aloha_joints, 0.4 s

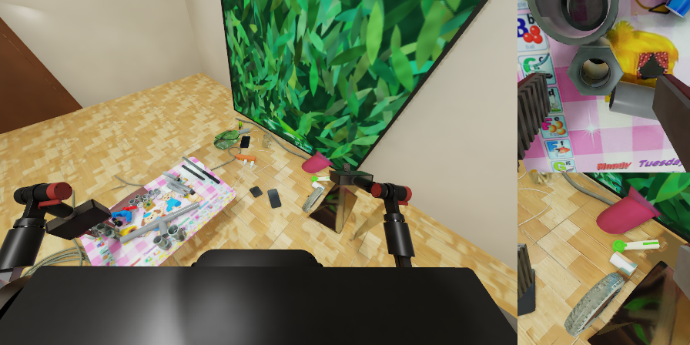R joints 113 -77 -86 -80 15 55 -7, 617 -405 159, 76 -2 -64, -1 -100 2, 70. L joints -87 -60 73 -98 -30 103 -33, 341 653 102, 0 0 -100, 69 -73 0, 52. Torso joints 248. Base. Camera 108 0 811, 61 -1 -79, 0 -100 1
[-1.524, -1.045, 1.282, -1.712, -0.527, 1.789, -0.580, 0.74, 1.980, -1.345, -1.494, -1.395, 0.265, 0.956, -0.129, 1.00, 0.248, 0.000, 0.000, 0.000]

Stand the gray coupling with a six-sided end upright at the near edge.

[-1.515, -1.049, 1.287, -1.673, -0.523, 1.740, -0.564, 0.71, 1.980, -1.345, -1.494, -1.395, 0.265, 0.956, -0.129, 1.00, 0.248, 0.000, 0.000, 0.000]
